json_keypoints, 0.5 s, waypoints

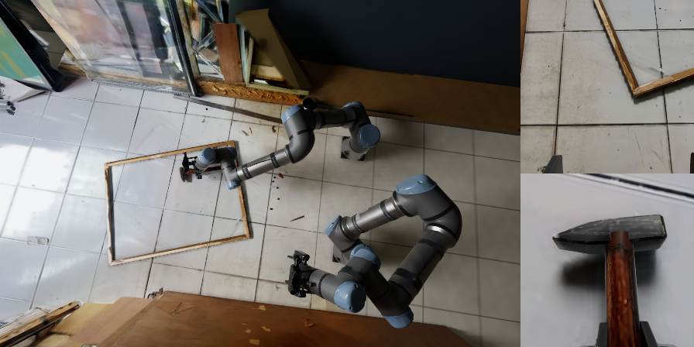R 926 -21 31, 42 12 -90, 27 -96 0, 25. L 372 372 426, 46 0 -89, 0 -100 0, 87. Camera 505 205 1368, 3 -20 -98, -99 -14 0
{"right": {"points": [875.8, -36.1, 139.0, 920.0, 0.3, 31.2, 932.4, -43.0, 31.0]}, "left": {"points": [316.1, 371.6, 532.3, 371.8, 318.2, 425.9, 371.8, 425.5, 426.2]}}

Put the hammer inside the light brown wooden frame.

{"right": {"points": [877.2, -36.3, 131.8, 925.1, -11.7, 24.1, 930.6, -31.0, 24.0]}}
